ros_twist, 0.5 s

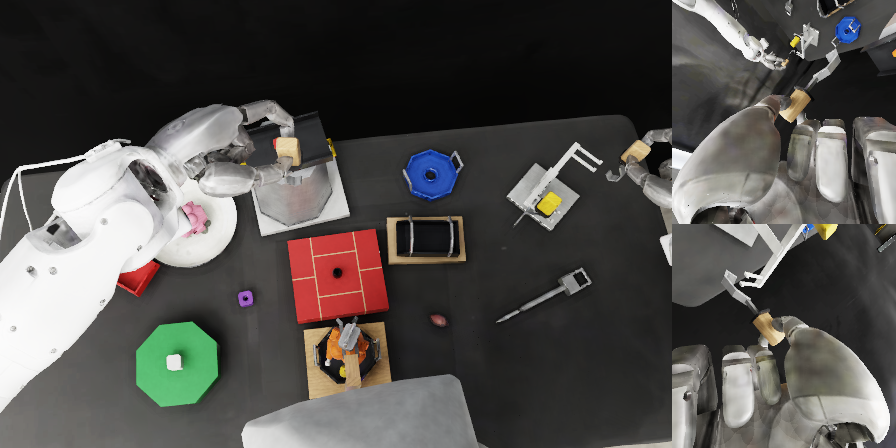R 518 -506 185, 66 42 -62, -55 83 -3, 15, tips -38 -83 195, -37 -105 194, -19 -77 100, 0 -79 94, 19 -84 81. L 506 28 399, -9 -79 -61, 100 -9 -2, 15, tips -40 86 193, -39 109 194, -17 76 101, 2 78 95, 21 81 85. Camera 181 25 1073, 32 -5 -95, -16 -99 0

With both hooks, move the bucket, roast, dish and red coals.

right_twist: {linear: {x: 0.000, y: 0.000, z: 0.000}, angular: {x: 0.00, y: 0.00, z: 0.00}}
right_gripper: {position: 0.000}
right_thumb: {thumb_x: 0.000, thumb_y: 0.000, thumb_z: 0.000}
right_index: {index_x: 0.000, index_y: 0.000, index_z: 0.000}
right_middle: {middle_x: 0.000, middle_y: 0.000, middle_z: 0.000}
right_ring: {ring_x: 0.000, ring_y: 0.000, ring_z: 0.000}
right_little: {little_x: 0.000, little_y: 0.000, little_z: 0.000}
left_twist: {linear: {x: 0.082, y: 0.089, z: -0.031}, angular: {x: -0.21, y: -0.04, z: 0.33}}
left_gripper: {position: 0.000}
left_thumb: {thumb_x: 0.000, thumb_y: 0.000, thumb_z: 0.000}
left_index: {index_x: 0.000, index_y: 0.000, index_z: 0.000}
left_middle: {middle_x: 0.000, middle_y: 0.000, middle_z: 0.000}
left_ring: {ring_x: 0.000, ring_y: 0.000, ring_z: 0.000}
left_little: {little_x: 0.000, little_y: 0.000, little_z: 0.000}
